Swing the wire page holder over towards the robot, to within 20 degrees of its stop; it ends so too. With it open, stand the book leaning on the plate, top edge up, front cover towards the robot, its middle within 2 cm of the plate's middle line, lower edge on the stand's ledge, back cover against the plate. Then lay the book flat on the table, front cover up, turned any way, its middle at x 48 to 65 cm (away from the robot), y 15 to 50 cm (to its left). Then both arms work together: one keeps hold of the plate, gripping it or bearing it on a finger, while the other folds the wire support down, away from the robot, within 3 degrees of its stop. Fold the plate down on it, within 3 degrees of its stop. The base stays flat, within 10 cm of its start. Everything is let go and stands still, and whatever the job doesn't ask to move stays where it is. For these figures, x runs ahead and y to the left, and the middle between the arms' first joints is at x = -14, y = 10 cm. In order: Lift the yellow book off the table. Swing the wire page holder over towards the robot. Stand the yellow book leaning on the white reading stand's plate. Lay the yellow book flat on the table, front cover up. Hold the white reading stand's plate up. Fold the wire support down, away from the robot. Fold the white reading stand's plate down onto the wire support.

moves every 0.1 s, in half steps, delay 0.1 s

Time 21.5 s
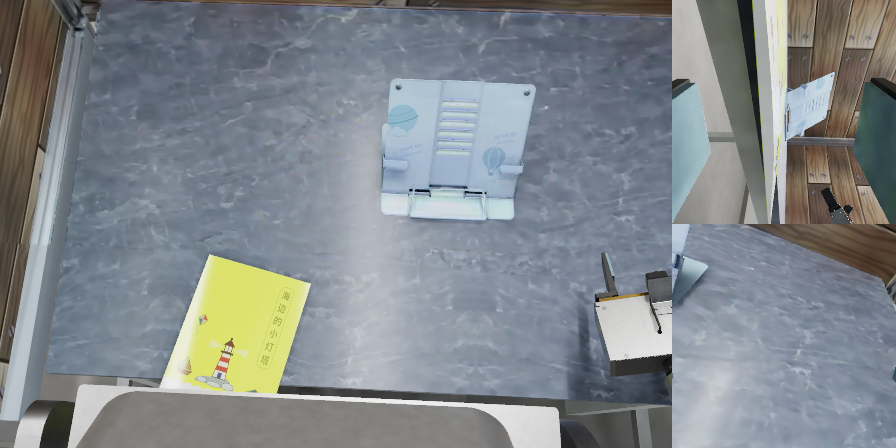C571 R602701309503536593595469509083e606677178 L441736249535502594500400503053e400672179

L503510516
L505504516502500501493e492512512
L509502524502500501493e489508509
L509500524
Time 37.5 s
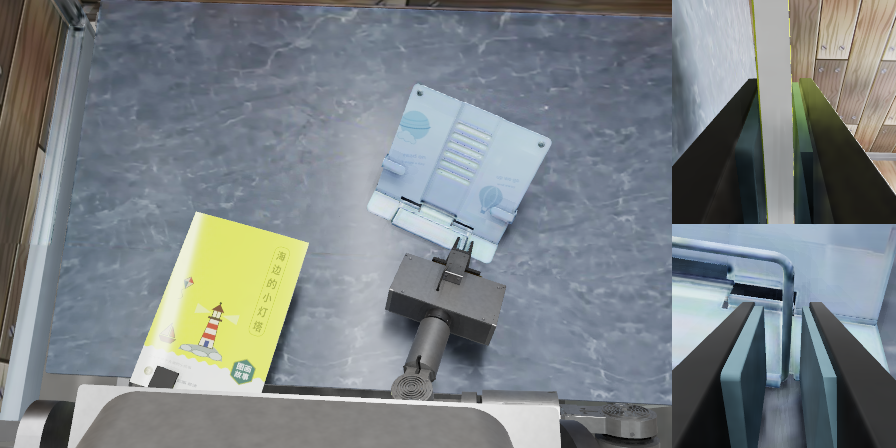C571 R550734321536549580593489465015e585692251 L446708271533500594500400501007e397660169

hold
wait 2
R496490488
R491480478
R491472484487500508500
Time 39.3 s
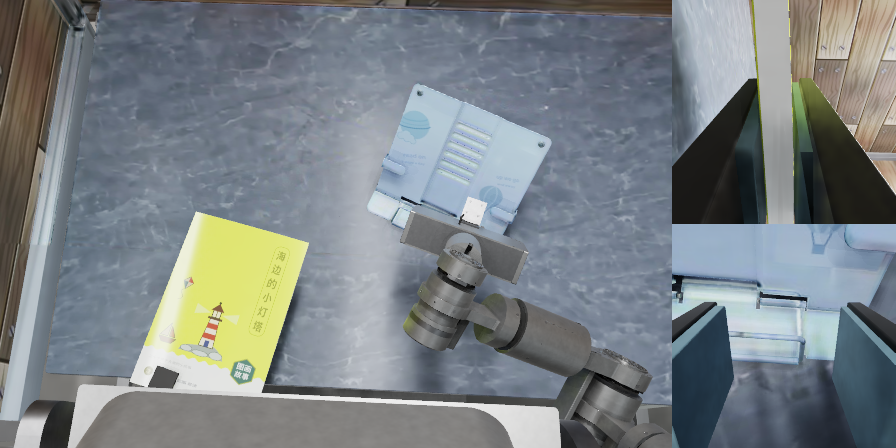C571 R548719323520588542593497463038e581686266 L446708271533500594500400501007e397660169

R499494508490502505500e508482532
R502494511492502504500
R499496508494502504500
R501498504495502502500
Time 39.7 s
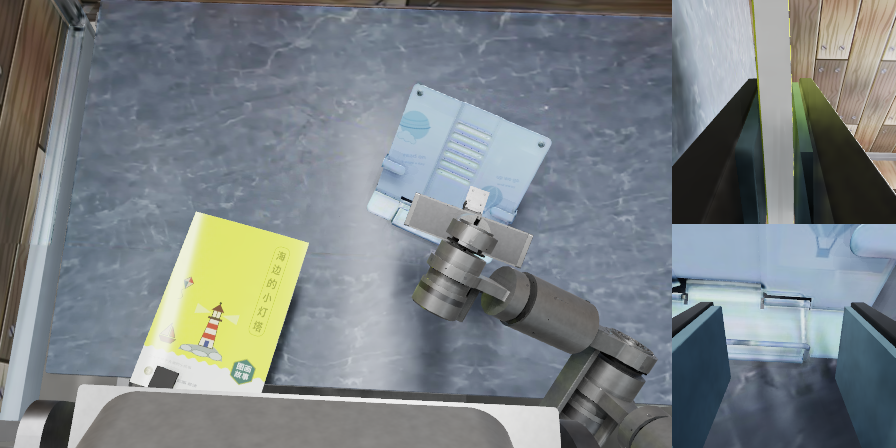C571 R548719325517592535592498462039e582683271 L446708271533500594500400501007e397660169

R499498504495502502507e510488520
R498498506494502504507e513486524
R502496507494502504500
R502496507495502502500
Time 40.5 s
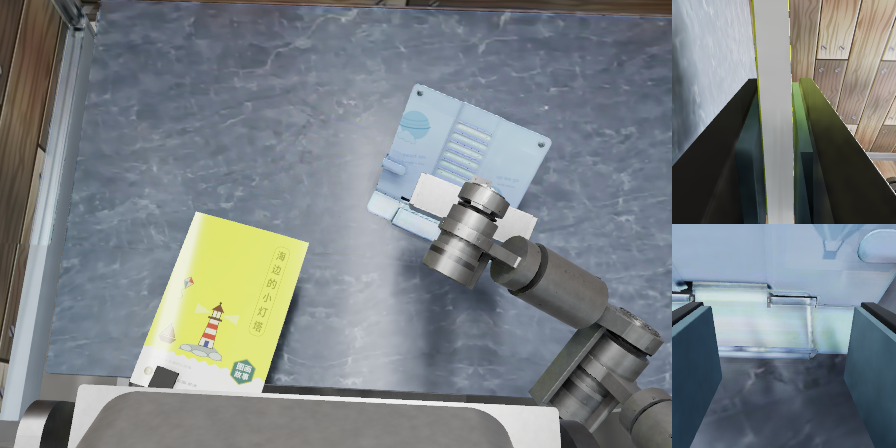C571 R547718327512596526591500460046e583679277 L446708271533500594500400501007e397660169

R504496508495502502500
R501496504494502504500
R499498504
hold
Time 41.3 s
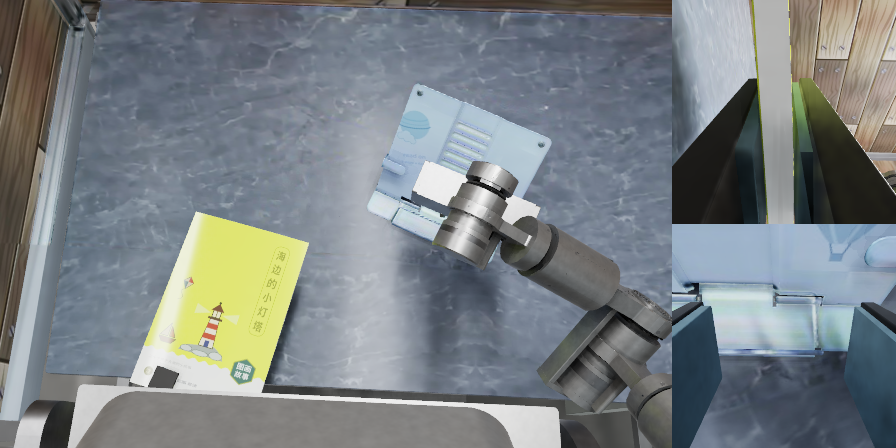C571 R547717328510597522591501459046e585676281 L446708271533500594500400501007e397660169

hold
hold
R501510503498502499491
R504520508498502499491
R506522508500502500485
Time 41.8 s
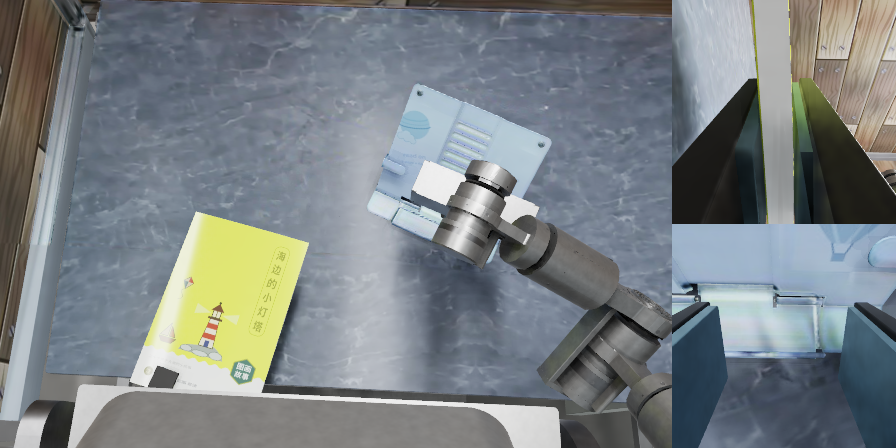C571 R547718329510597522591500458040e585676281 L446708271533500594500400501007e397660169

R508522509500502500488
R506524508498500499487e515496505
R506524508498500499490e517496506
R506524506500500500495
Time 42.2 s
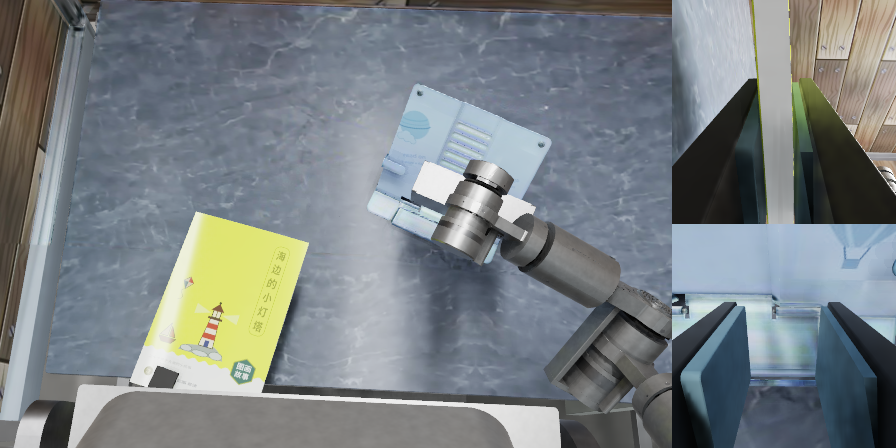C571 R548724330510597521591500458023e587677281 L446708271533500594500400501007e397660169

R505524504
R499516491
R490508480
R487506476
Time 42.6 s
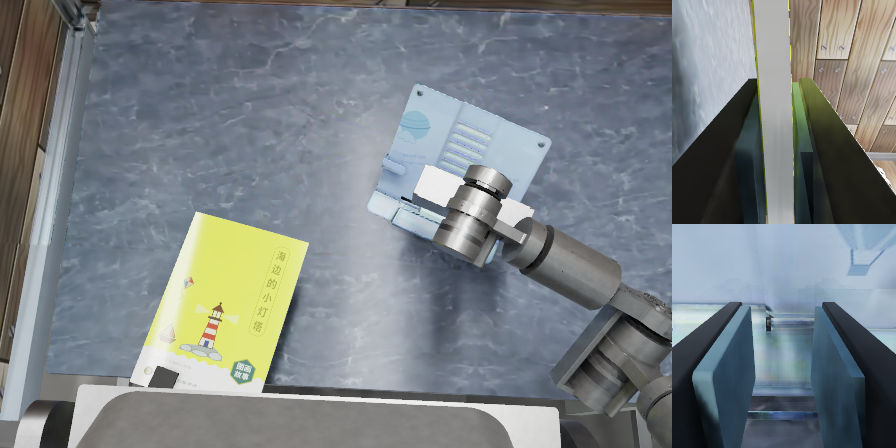C571 R549728330510597521590500457020e589677280 L446708271533500594500400501007e397660169

R489504475
R489506477e503502497
R487508476e503502499
R490510480
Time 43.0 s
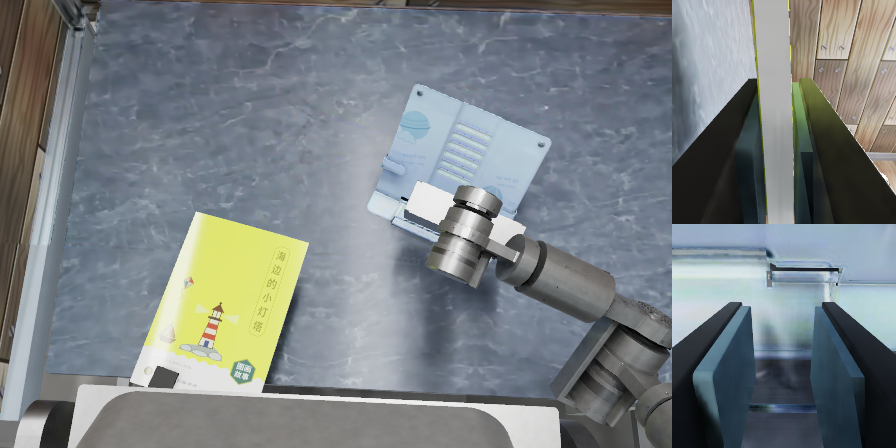C571 R546729325510597521591500457020e588679278 L446708271533500594500400501007e397660169

R491512478
R491514478
R490516480
R493500485
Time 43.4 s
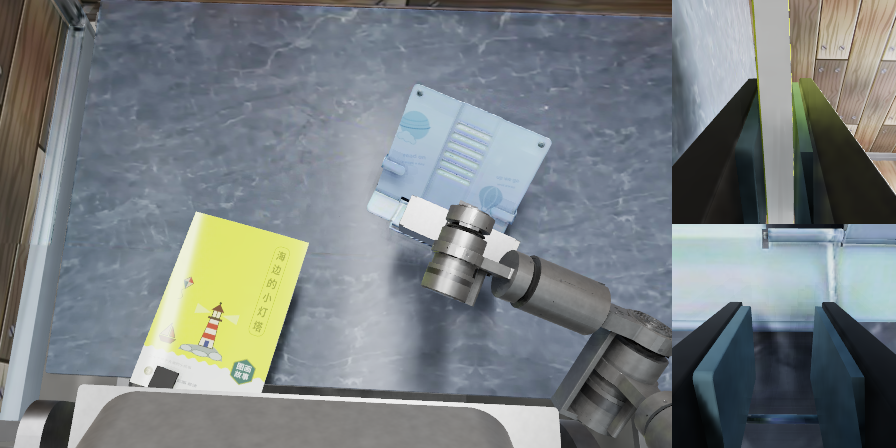C571 R544731321510597522590500457020e588681276 L446708271533500594500400501007e397660169

R496482488
R494478487
R492478487e498490512
R489490482497500501500e501494509
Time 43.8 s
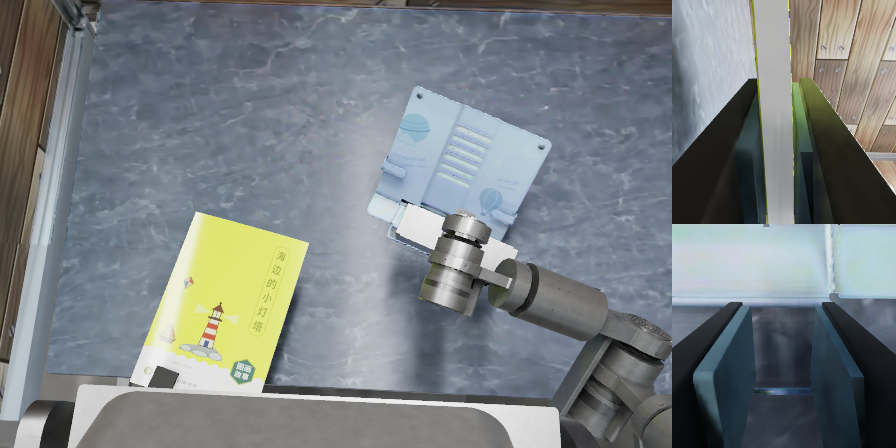C571 R543728317510597521591500458020e586681275 L446708271533500594500400501007e397660169

R490504480
R494506487
R497514490
R497522490
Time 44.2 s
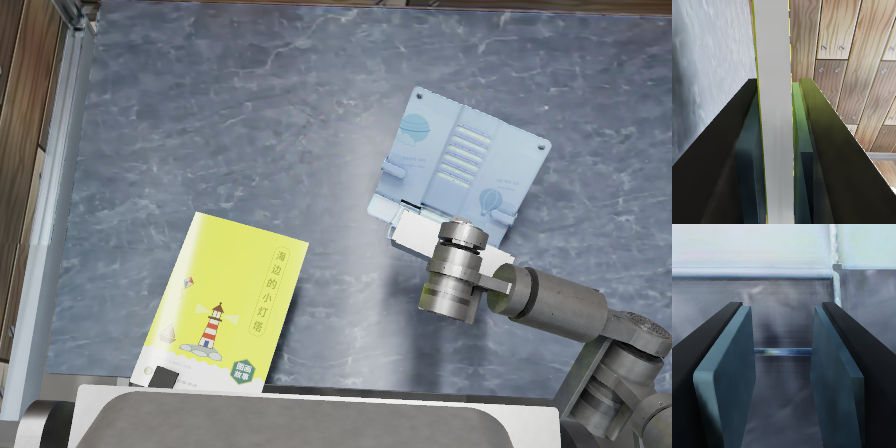C571 R541728314509598520591500458020e586681275 L446708271533500594500400501007e397660169

R496518492
R498518493
R498522493e508500501
R498522493e509498503
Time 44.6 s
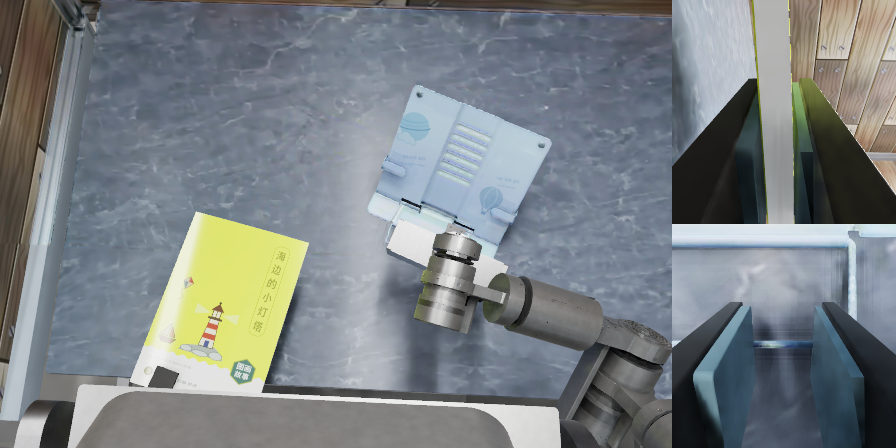C571 R540733313509598520591500458020e586682273 L446708271533500594500400501007e397660169

R500522494
R499512496
hold
R502460507499502502507
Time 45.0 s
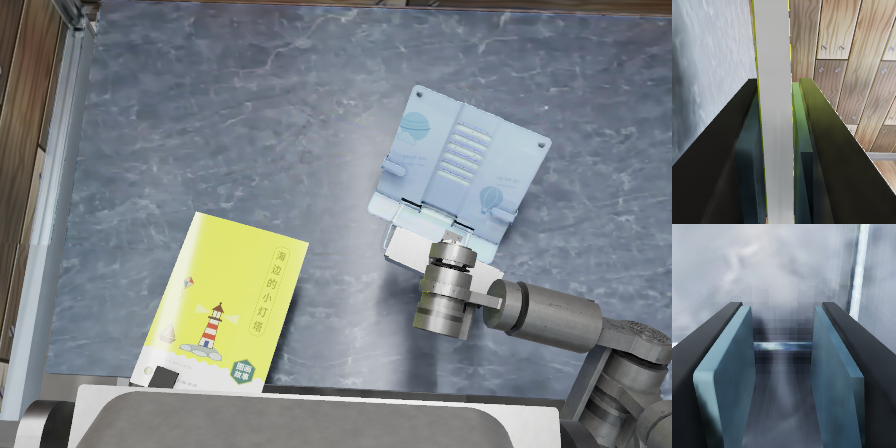C571 R539736312509598520591500458020e587682274 L446708271533500594500400501007e397660169

R506420513499502502507
R509408524500500500523
R512410532500500500520
R507448522502500501507
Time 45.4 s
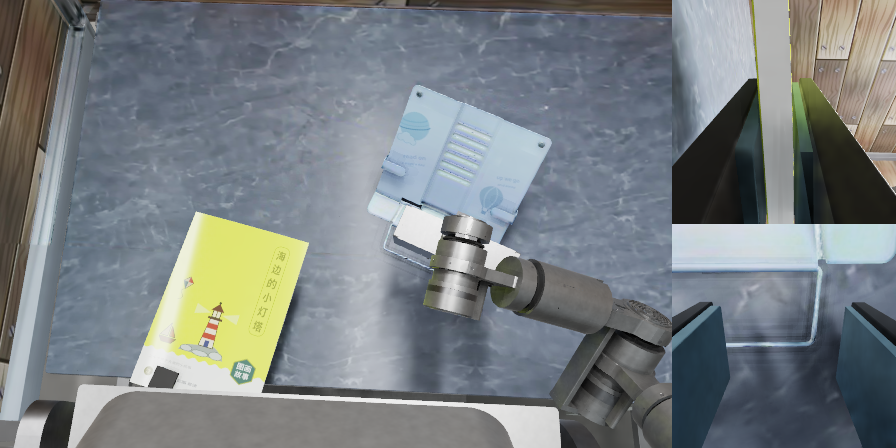C571 R542721315510598519590499457043e586678279 L446708271533500594500400501007e397660169

R498490506
R500502500
hold
hold
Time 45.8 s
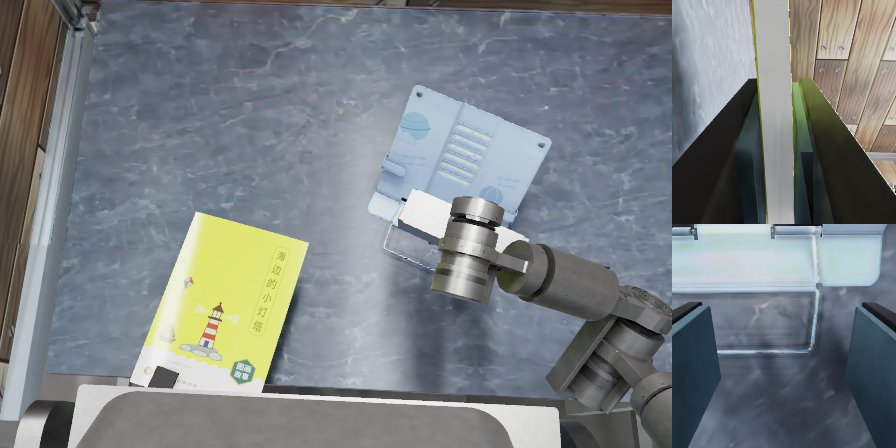C571 R542716317509598520590500457047e585676281 L446708271533500594500400501007e397661170

L508498507504500499494e500512506
L526486522518502498494e504542527
L548472540535502497494e507574553
L560462552547500497495e513598580
L565452556554502497495e517604603
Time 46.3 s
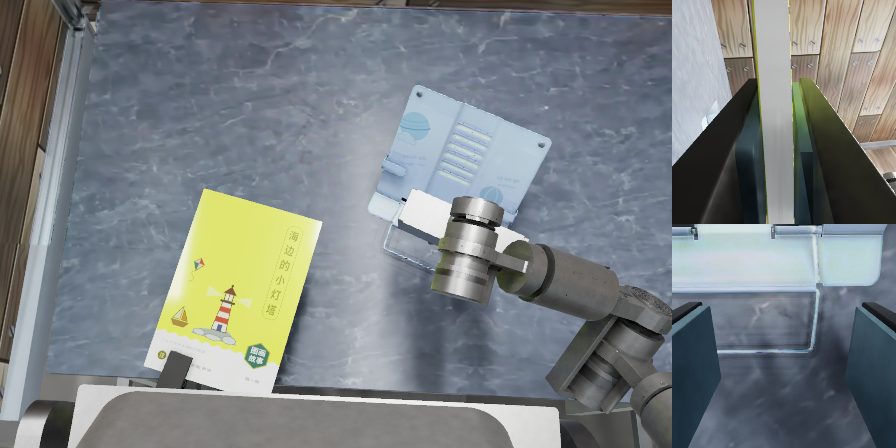C571 R542716317509598520590500457047e585676281 L452704277533482592498402481007e398671178

L560448552557500500495e516598620
L551450549555498500495e517586629
L538452545549498500495e517566622
L528464531537498502495e514542596
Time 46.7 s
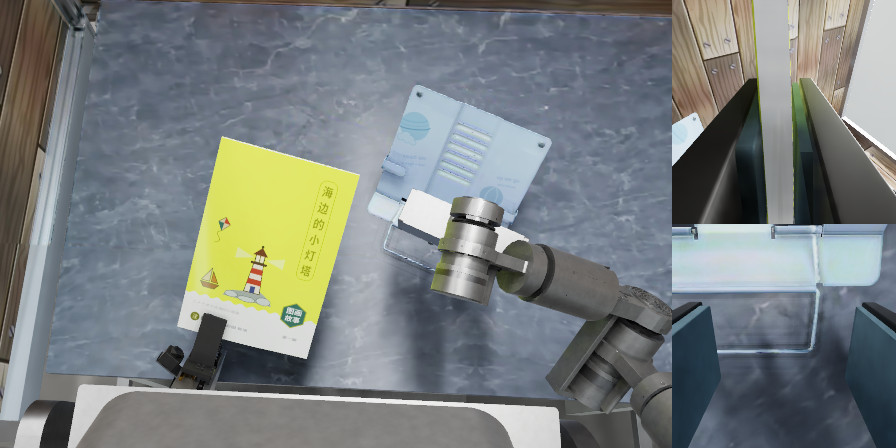C571 R542716317509598520590500457047e585676281 L464693288532446578499418443007e401690202

L515480518523500501495e509522560
L506490506509500499495e504508525
L502498501
hold
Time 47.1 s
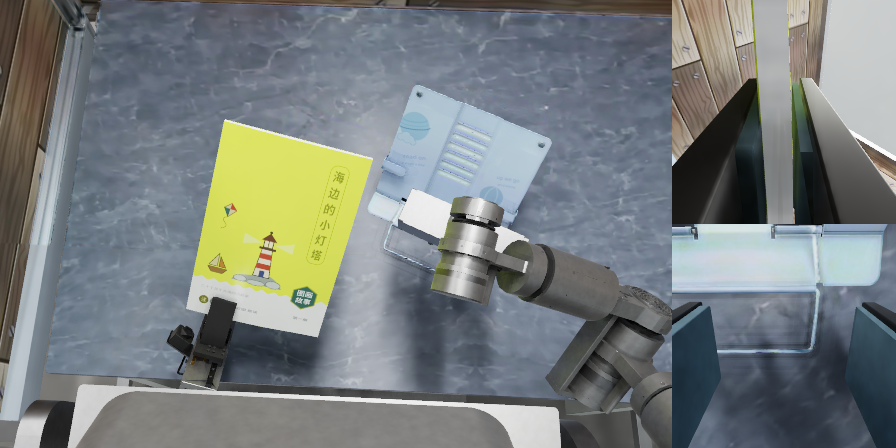C571 R542716317509598520590500457047e585676281 L467689291532435569499427432007e403695214

hold
hold
R499500497497502503500e502500501
R496504492490512511500e510500501
R492506487481524523500e518500502
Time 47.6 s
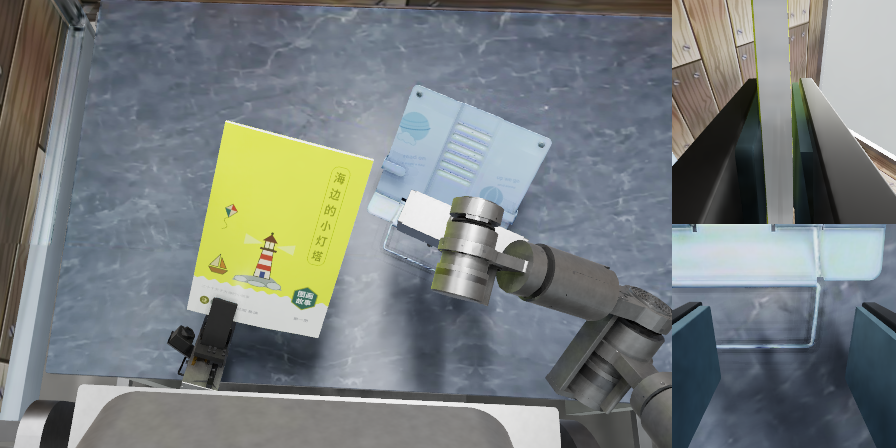C571 R542717316508598518590501456047e586676281 L467689291532435569499427432007e403695214

R486500480474536533500e527502501
R480490478467544540500e534502501
R475476481461548546500e538502500
R471458486458550549500e539502498
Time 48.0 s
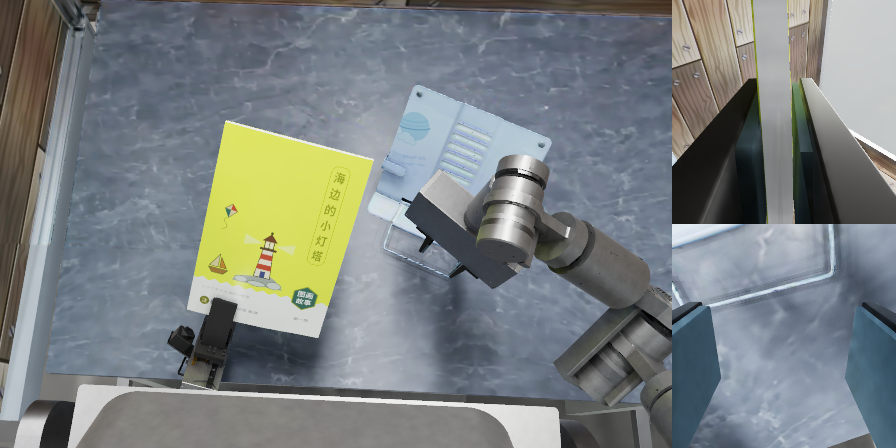C571 R537716311483598496572510431047e592676281 L467689291532435569499427432007e403695214

R467438491458550549500e539502497
R471424498460546548500e535502495
R478418503464540545500e532504494
R486420510467534540500e527502495
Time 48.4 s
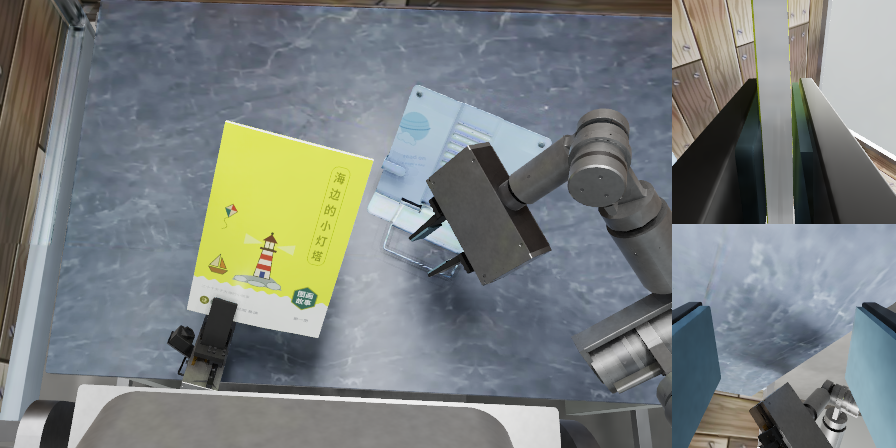C571 R530702309445581480539504408047e600677281 L467689291532435569499427432007e403695214

R493434508475522530500e520500496
R500460506486512516500e513500498
R499484504496506507500e505500498
R499496502
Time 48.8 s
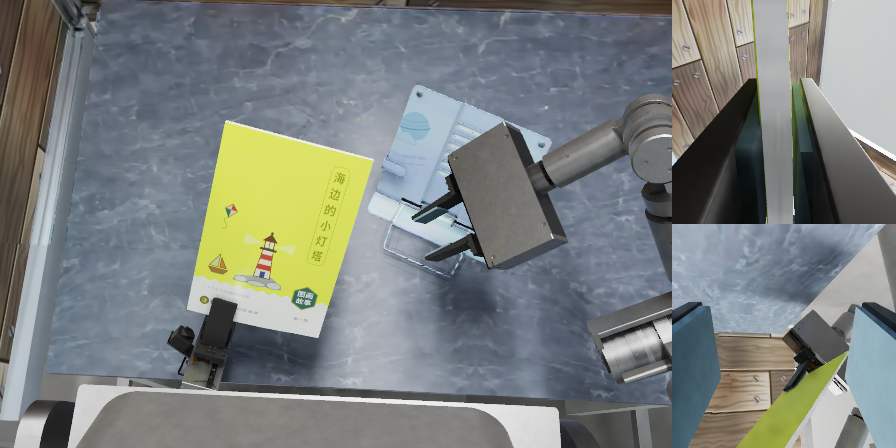C571 R529691310429567478525495403047e604677280 L467689291532435569499427432007e403695214

hold
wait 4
R491494497496504505500e499504496
R468480493485514518500e498516482
R448462493469526534500e497528465
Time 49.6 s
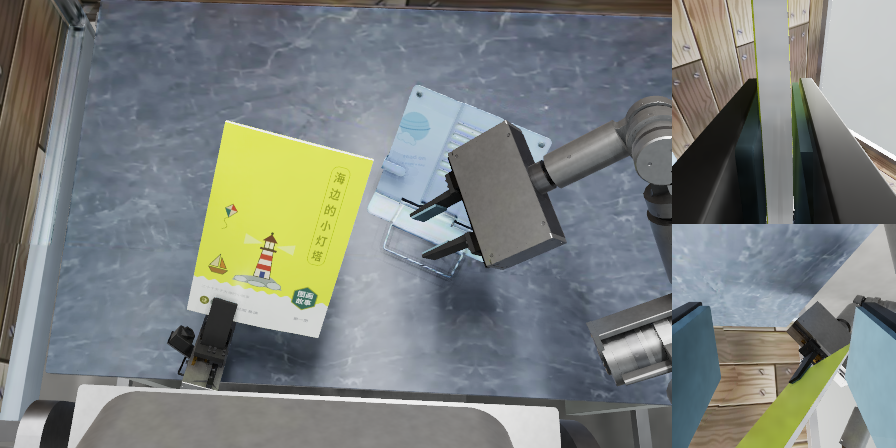C571 R527689310425563479521493403047e604678278 L467689291532435569499427432007e403695214

R438444496457536545500e496538450
R447430505446542551500e494542439
R465422516439542555500e492542432
R485426526438540553500e492538430
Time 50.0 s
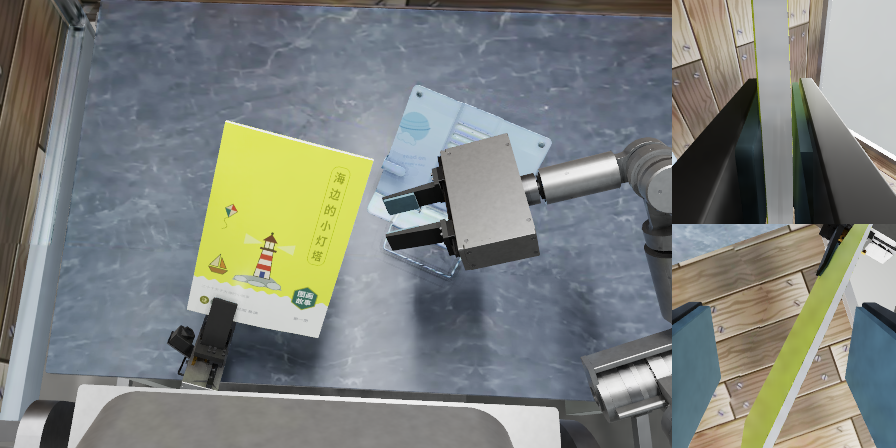C571 R515675311404525489501461408047e603686268 L467689291532435569499427432007e403695214

R502436532441534548500e494530437
R513454530455524538500e496522450
R512476519474514521500e498512470
R504494506491506508500e498504487
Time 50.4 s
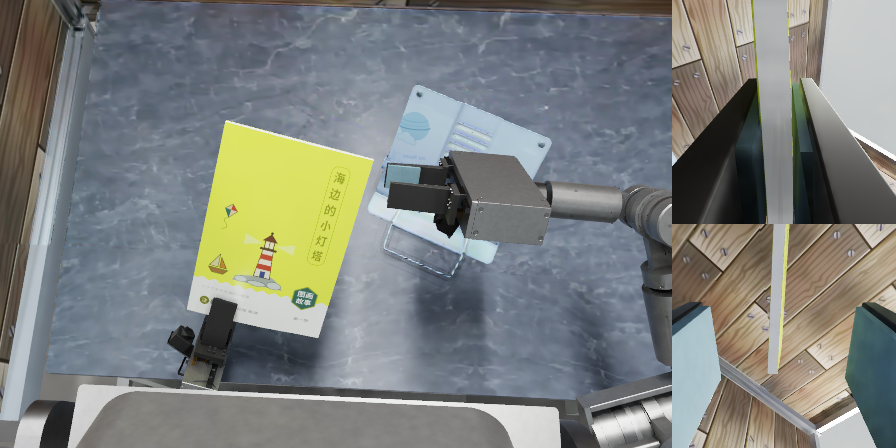C571 R515662318401493508499429429047e602691256 L467689291532435569499427432007e403695214

hold
hold
hold
hold
R489498502500498500493
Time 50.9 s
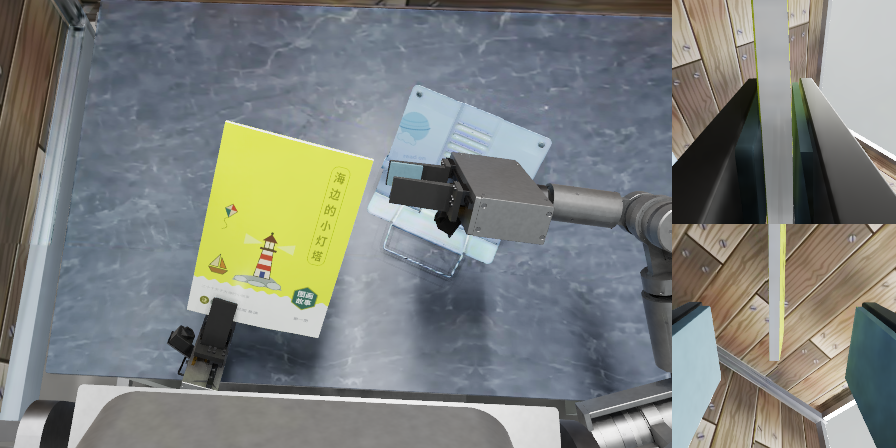C571 R515662318401491510499427431047e602692255 L467689291532435569499427432007e403695214

R479496506500498500493
R477496505
R480496502501498498500
R484496503501498498492
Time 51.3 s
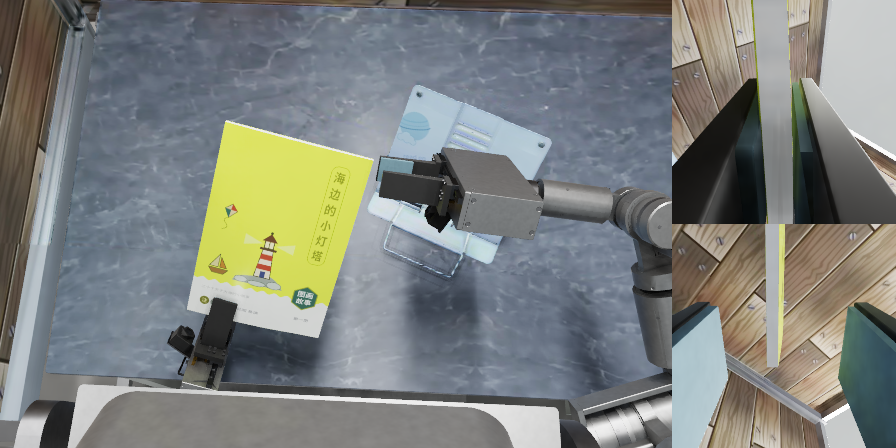C571 R512661319401491510500428431041e599692257 L467689291532435569499427432007e403695214

R484496505500498500492
R484498503
R487498502
R489498502
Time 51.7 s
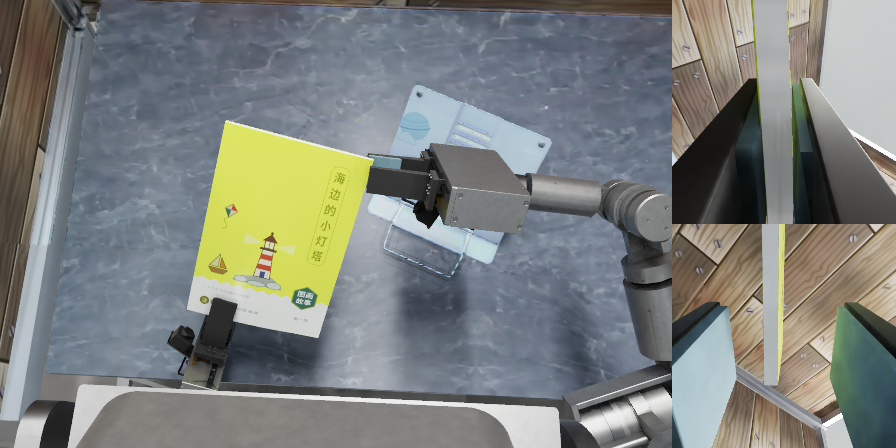C571 R508660320401491509500428431035e598691259 L467689291532435569499427432007e403695214

R489498502 Le493502508
R491498501501500498500 Le493502508
R491498501501498498492
R493500502500498500492
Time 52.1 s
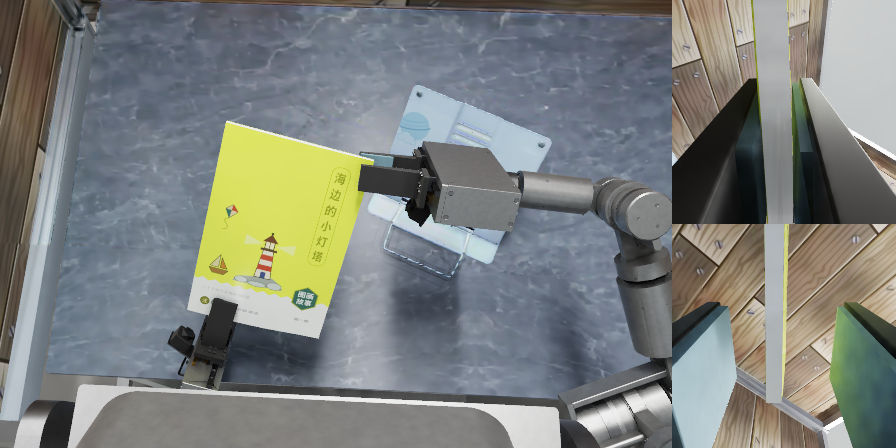C571 R506660321401492509500428431033e596691260 L467689291532435569499427432007e402695214

R493500502
R493498502
R493498502
R494498500
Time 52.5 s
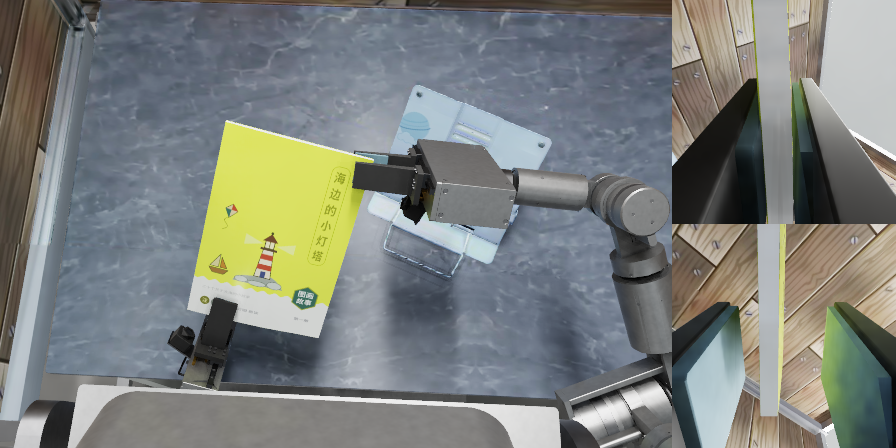C571 R505659321401492508501428431028e596690261 L467689291532435569499427432007e402695214

R496500501e511496506
R496500501e512496508
R496500501
R496500501
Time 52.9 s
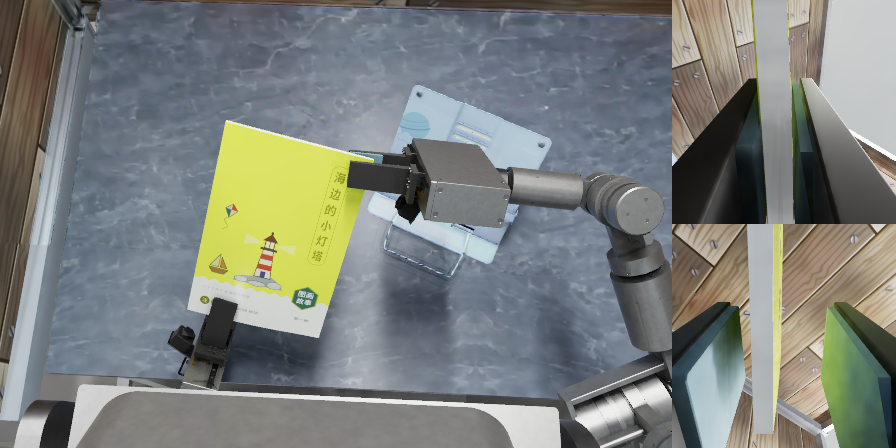C571 R503659321401491508501428431028e596690262 L467689291532435569499427432007e402695214

R496500501
R496500501499500497500
R496500501
R496498501
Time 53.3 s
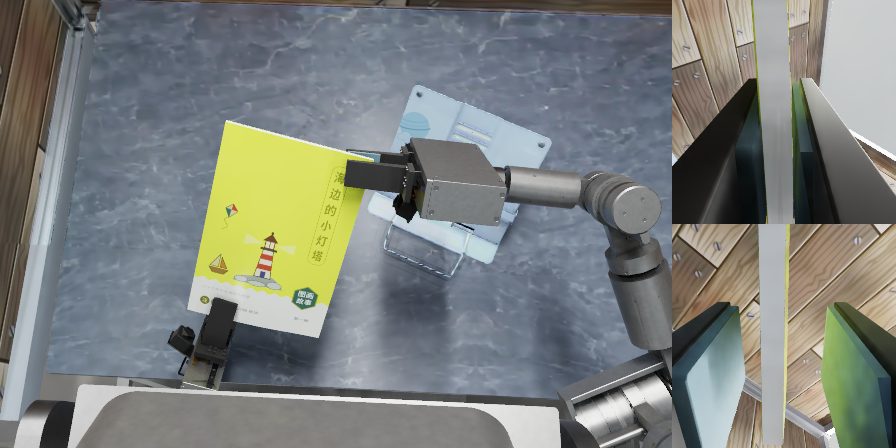C571 R502659321401493508500427431028e596690262 L467689291532435569499427432007e402695214

R496498501
R496500501
hold
hold
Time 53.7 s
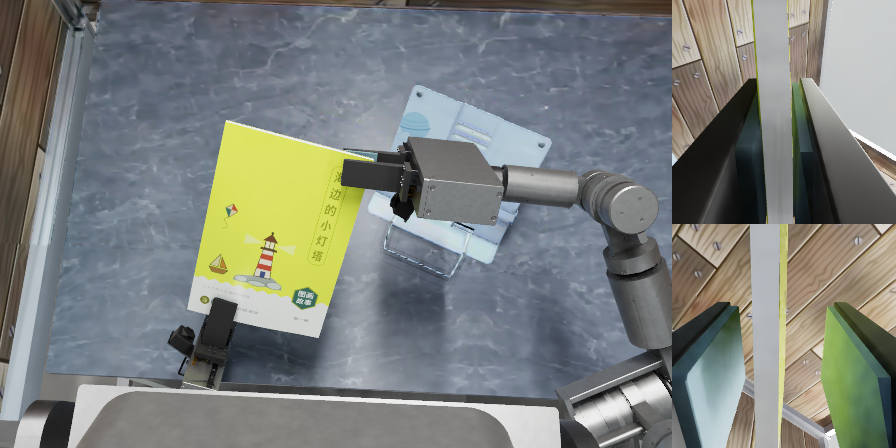C571 R502659321401493508500427431028e596689263 L467689291532435569499427432007e402695214

hold
R499500502500498500473
R499500502500498500473
R500500500502500501488
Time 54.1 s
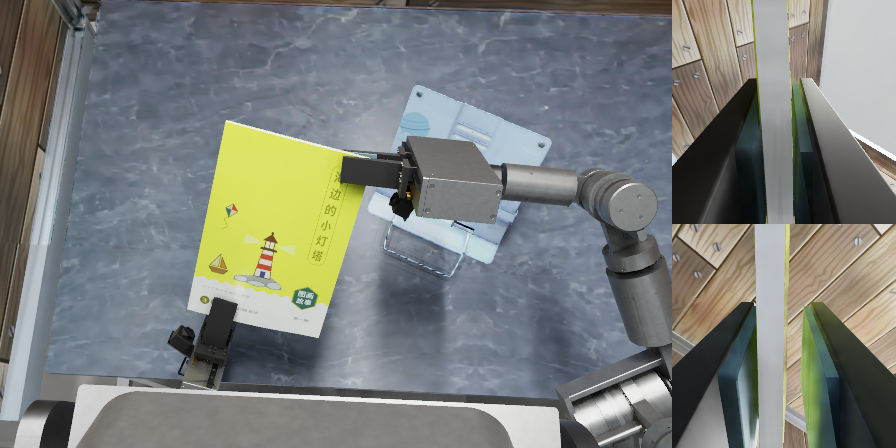C571 R502659322401493507500427432010e596689263 L467689291532435569500427432007e402695214

R500500500502500501495
R500500500502500501495
R500500500502500501495
hold
hold
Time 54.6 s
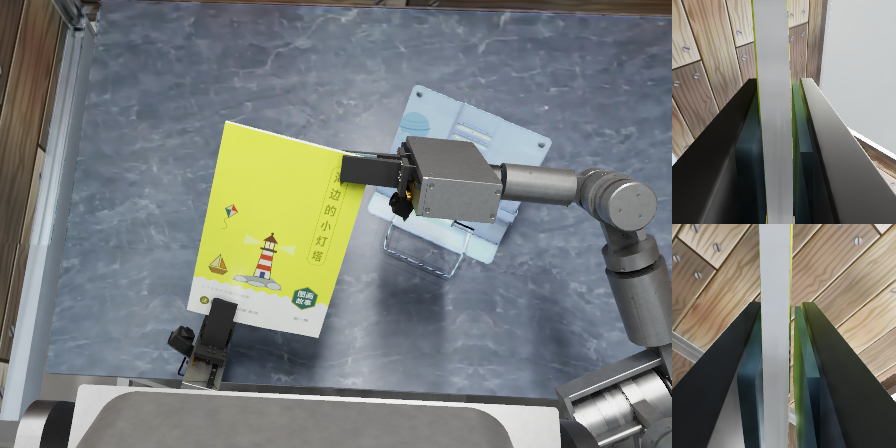C571 R501659322401493507500427432007e596689263 L467689291532435569500427432007e402695214

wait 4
L500500500500500500540
L500500500500500500540
L496506492501498503527
L493512485501500503508
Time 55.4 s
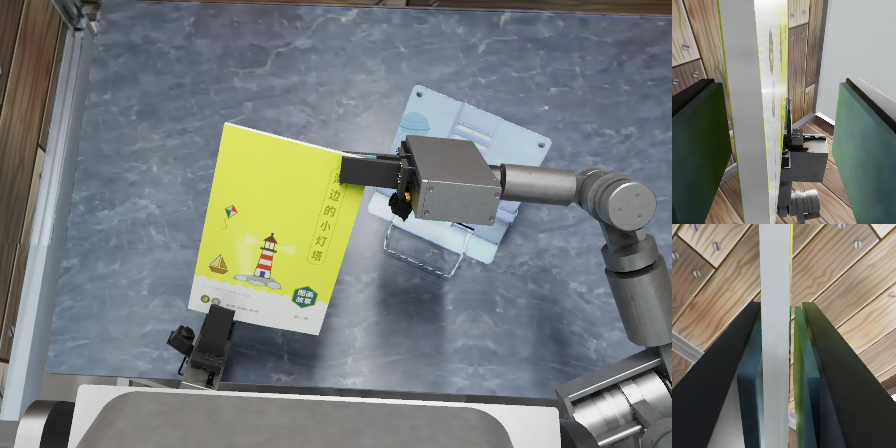C571 R501660321400493507500429430007e596689263 L466689291531435569498427432042e402695214

L493512485
L494512485
L494512485
L494510487
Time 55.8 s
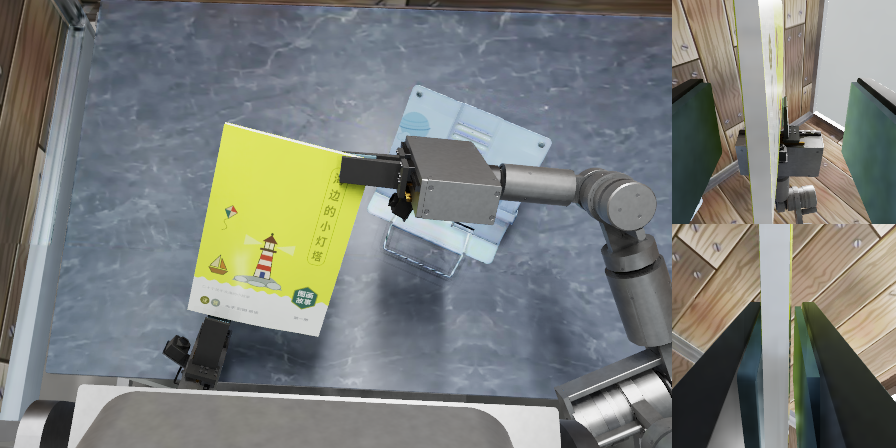C571 R501660321400493507500428430007e596689263 L465691288532435569498427431046e401695214

L496508488
L498506493
L498506495
L496506492
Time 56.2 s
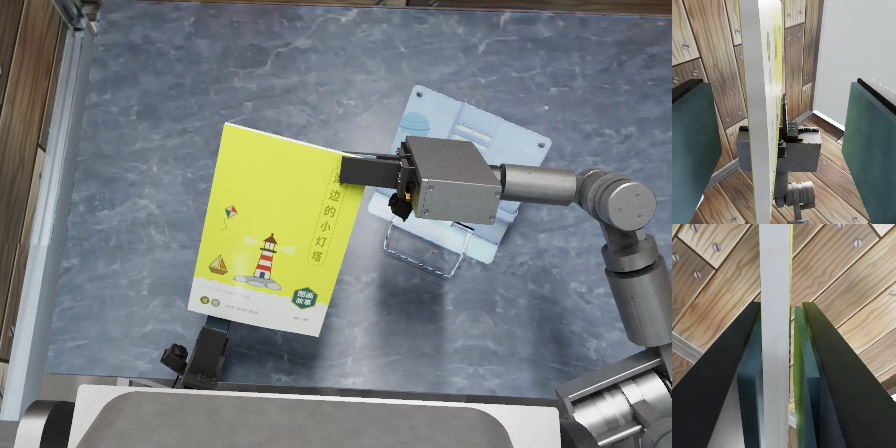C571 R501660321400493507500428431007e596689263 L464692285532435569498427431046e401695214

L496506492
L496506492
L496506492
L498506493
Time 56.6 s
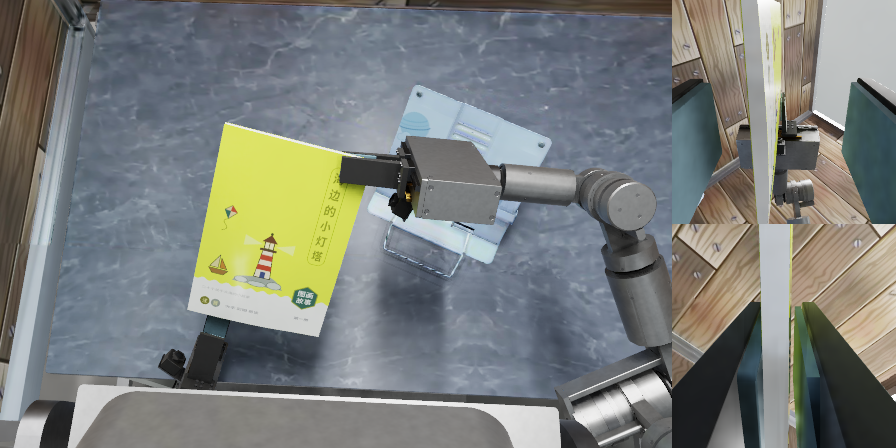C571 R501660321400493507500428431007e596689263 L463693284532435569498427431046e401695214

L498504495
L499504497
L497494490
L493484483
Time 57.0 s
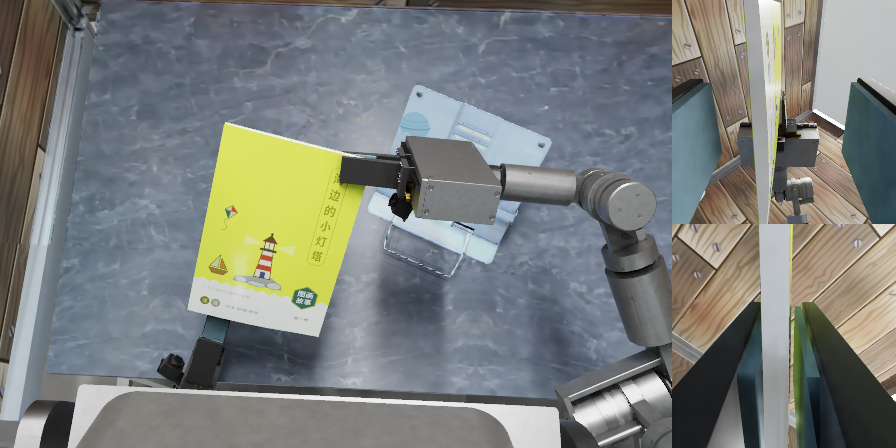C571 R501660321400493507500428431007e596689263 L463694282532435569498427431046e401695213

L494490487
L497498497
L500502500
hold
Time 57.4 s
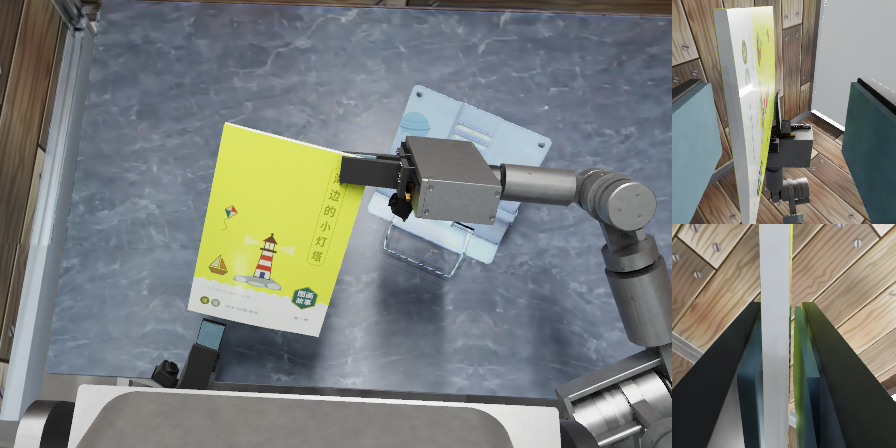C571 R501660321400493507500428431007e596689264 L462692280532435569499427432046e399694211

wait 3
R518506521501502496495e506496508
R566514567508510490495e519488525
R619514609513518486495e533478539
R646506618513520487495e539472547
R635494595511516493495e533472541
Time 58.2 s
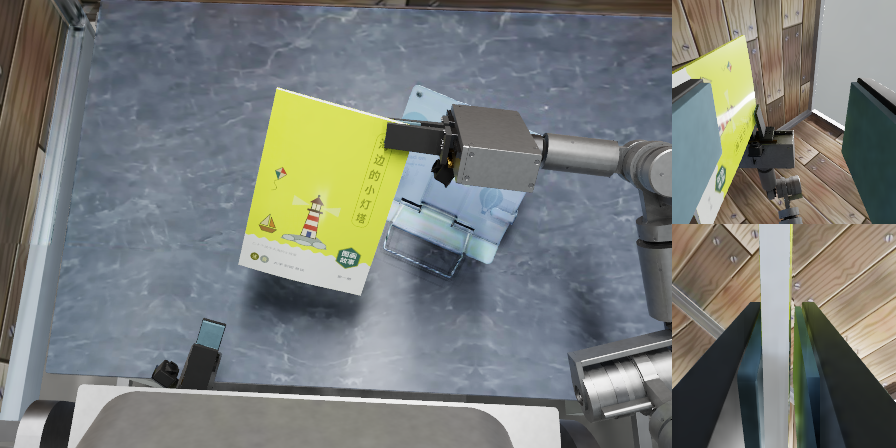C571 R519663337401500515489433427007e600686269 L462693280532435569499427432046e399694211

R591490556508510496495e520480528
R535494521e509492511
R505496504
hold
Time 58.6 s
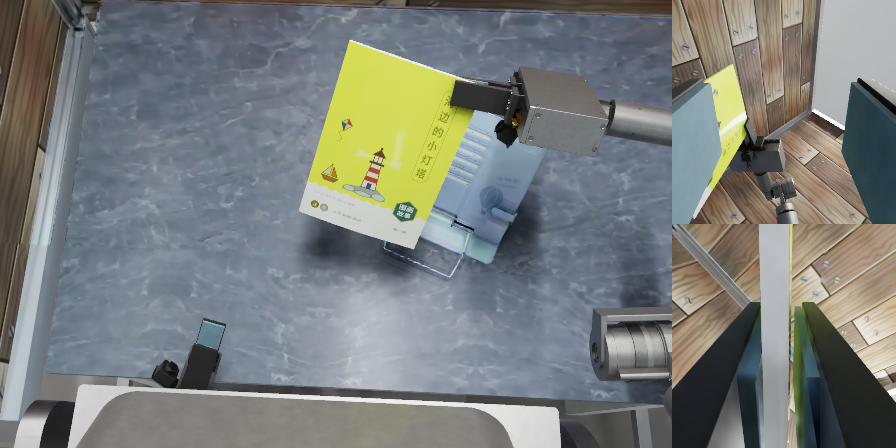C571 R535662347402502521482436425007e604682274 L462693280532435569499427432046e399694211

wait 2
R513506511501502498495e509494505
R550520538503504491495e529480520
R592532565506508481495e551460536
R623524578508512482495e565448539
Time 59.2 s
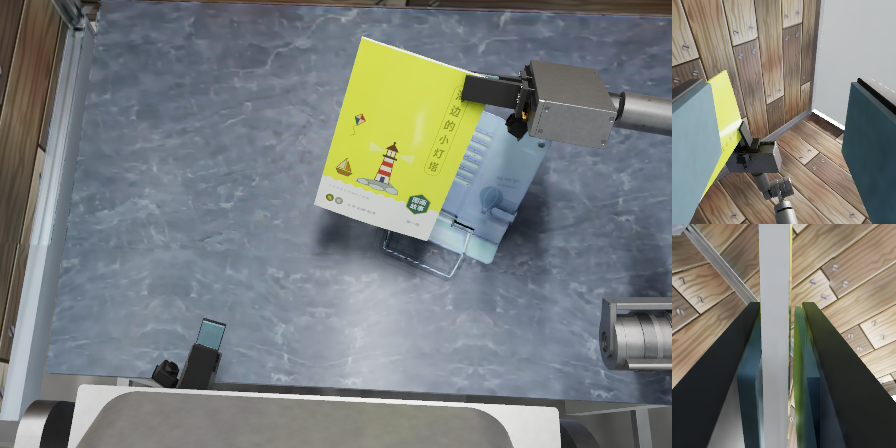C571 R542665353403507523478439424007e608679277 L462693280532435569499427432046e399694211

R632512571510514484495e567442533
R617502553508512488495e557450524
R578498531504508493495e537466515
R532498513e513486506
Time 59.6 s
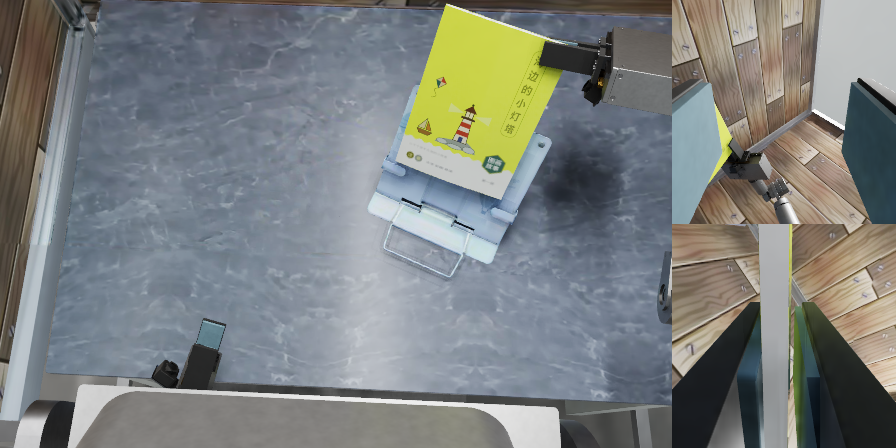C571 R567668366407516532465446423007e620669283 L462693280532435569499427432046e399694211

R506500502
hold
hold
hold
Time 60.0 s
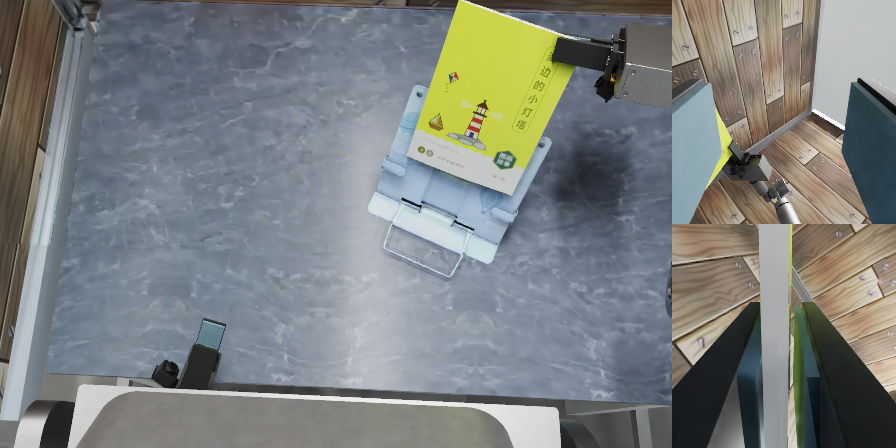C571 R569668367407516533464447424007e622667284 L462693280532435569499427432046e399694211

hold
R502508507499500502495
R504516514498500506495
R502520511496502505495
R501520509497502503495
R498522499
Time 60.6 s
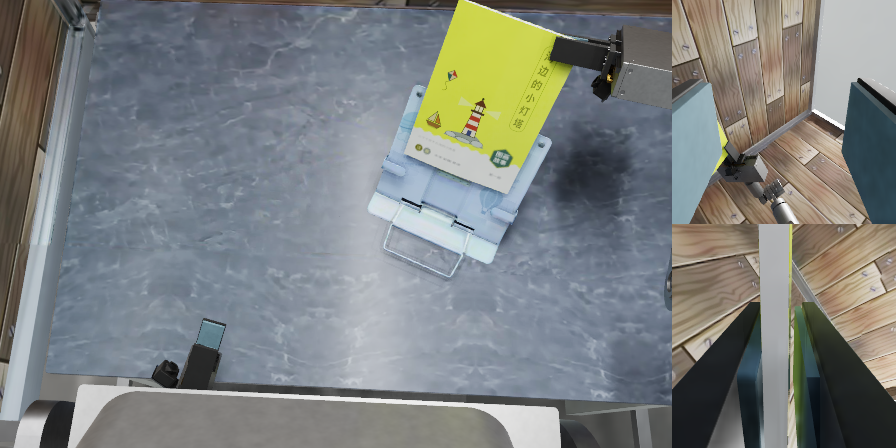C571 R570671369407514533465445425007e621667285 L462693280532435569499427432046e399694211

R496522492
R495522490499500502495
R494522487
R494522487
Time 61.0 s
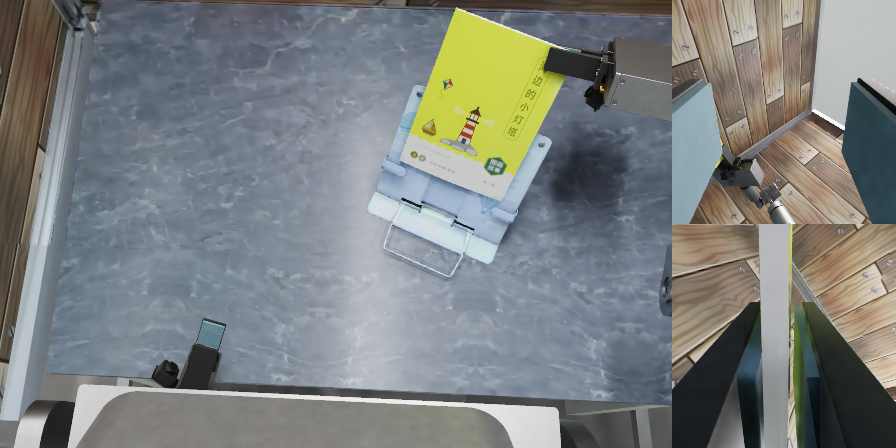C571 R569676368407513533465443425007e620669284 L462693280532435569499427432046e399694211

R496522488498500499495
R496514492
R496512492
R497516490
